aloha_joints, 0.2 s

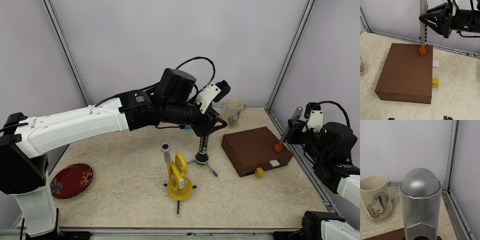R joints -4 44 23 16 0 0, 322 -420 238, 99 -6 -11, -6 -100 0, 21. L joints -65 106 108 -27 4 2, 223 -109 332, 32 -85 -42, -94 -35 0, 35. Camera -170 7 659, 77 0 -64, 0 -100 0
[-1.142, 1.853, 1.880, -0.466, 0.061, 0.036, 0.37, -0.064, 0.767, 0.393, 0.277, -0.003, -0.004, 0.23]

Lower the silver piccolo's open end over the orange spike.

[-1.142, 1.853, 1.880, -0.466, 0.061, 0.036, 0.38, -0.071, 0.790, 0.368, 0.319, -0.015, -0.002, 0.11]
